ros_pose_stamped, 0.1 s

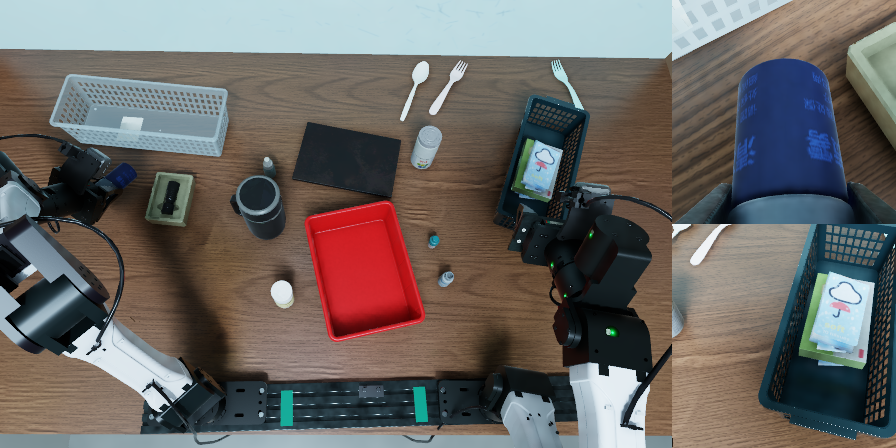R 269 -297 235, 83 -13 -54, -16 -99 -1, 83. L 391 468 74, 59 -32 -74, -56 -82 -9, 41. Camera 4 45 891, 36 -2 -93, -1 -100 2
right_pose: {position: {x: 0.2694, y: -0.2969, z: 0.2350}, orientation: {x: 0.875, y: -0.072, z: 0.478, w: 0.035}}
right_gripper: {position: 0.0826}
left_pose: {position: {x: 0.3911, y: 0.4678, z: 0.0745}, orientation: {x: 0.887, y: -0.289, z: 0.354, w: 0.066}}
left_gripper: {position: 0.0406}

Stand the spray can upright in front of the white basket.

right_pose: {position: {x: 0.2693, y: -0.2967, z: 0.2350}, orientation: {x: 0.875, y: -0.072, z: 0.478, w: 0.034}}
right_gripper: {position: 0.0820}
left_pose: {position: {x: 0.3928, y: 0.4733, z: 0.1041}, orientation: {x: 0.893, y: -0.404, z: 0.196, w: -0.038}}
left_gripper: {position: 0.0299}
